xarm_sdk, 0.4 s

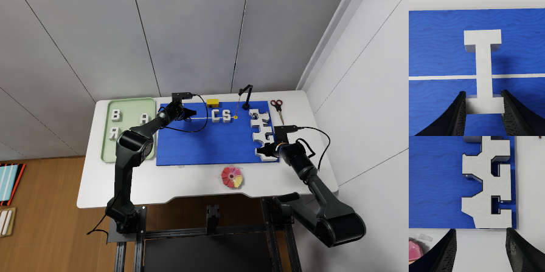R 230 -298 175, 49 0 -87, 0 -100 0, 46. L 478 94 96, 50 -2 -87, -2 -100 1, 30. Camera -169 14 1057, 47 -3 -88, -6 -100 0
right.set_servo_cartesian([230.1, -297.5, 175.4, 180.0, -29.5, 0.1])
right.set_gripper_position(394)
left.set_servo_cartesian([477.7, 94.0, 96.2, 179.1, -30.1, -0.6])
left.set_gripper_position(252)

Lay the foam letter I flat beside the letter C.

right.set_servo_cartesian([230.4, -297.5, 175.6, 179.9, -29.4, 0.1])
right.set_gripper_position(390)
left.set_servo_cartesian([474.7, 38.5, 87.4, 179.1, -29.5, -1.0])
left.set_gripper_position(81)
